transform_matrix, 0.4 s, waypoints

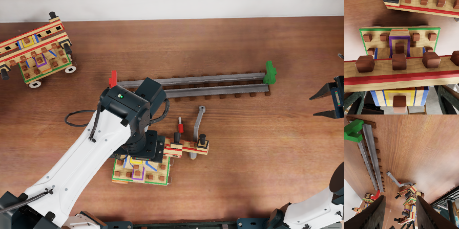R 297 -342 229, 13 46 -88, -97 -14 -21, 39. L 190 118 187, -15 2 -99, -13 -99 0, 91. Camera 31 29 898, 35 0 -94, -3 -100 -1
right matrix: 0.217 -0.967 0.130 0.297 -0.878 -0.135 0.459 -0.342 -0.427 -0.214 -0.879 0.229; gripper: 0.039
left matrix: 0.981 -0.128 -0.148 0.190 -0.126 -0.992 0.022 0.118 -0.150 -0.003 -0.989 0.187; gripper: 0.091

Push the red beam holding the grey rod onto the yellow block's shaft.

right matrix: 0.217 -0.968 0.129 0.297 -0.878 -0.135 0.460 -0.342 -0.427 -0.213 -0.879 0.229
left matrix: 0.981 -0.127 -0.146 0.183 -0.125 -0.992 0.024 0.121 -0.148 -0.006 -0.989 0.183
